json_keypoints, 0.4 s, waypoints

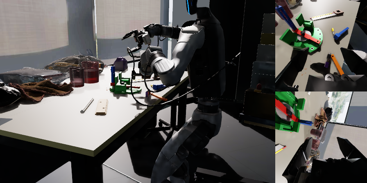R 375 -39 209, 59 69 -42, 22 36 91, 64. L 230 58 77, 44 -70 -57, -85 -53 -1, 81. Camera -254 1065 312, 44 -86 -26, -89 -46 0
{"right": {"points": [304.8, -122.0, 259.4, 365.9, -53.9, 171.1, 384.5, -23.6, 247.6]}, "left": {"points": [177.2, 141.8, 145.6, 186.8, 31.4, 77.2, 272.8, 85.1, 77.7]}}

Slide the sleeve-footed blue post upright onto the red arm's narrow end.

{"right": {"points": [273.2, -103.7, 248.8, 337.2, -32.1, 167.3, 322.8, 10.4, 229.4]}, "left": {"points": [177.6, 148.7, 143.0, 178.5, 38.4, 73.7, 267.8, 86.8, 72.2]}}
